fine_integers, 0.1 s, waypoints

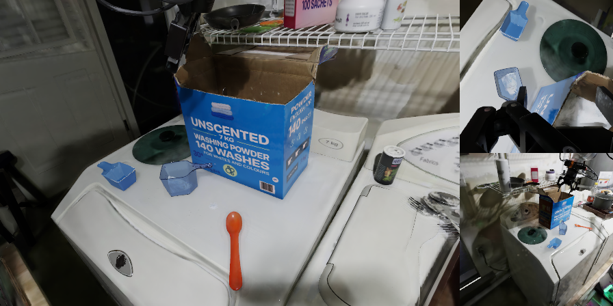R 524 -86 317, -9 50 -86, 85 49 20, 71. Camera 194 -504 439, 61 55 -57, 63 -78 -9
52420,-8584,31744,-13077,-24177,-5891,7058

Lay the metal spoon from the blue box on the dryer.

56967,-12625,31744,-14743,-22214,-6923,6274
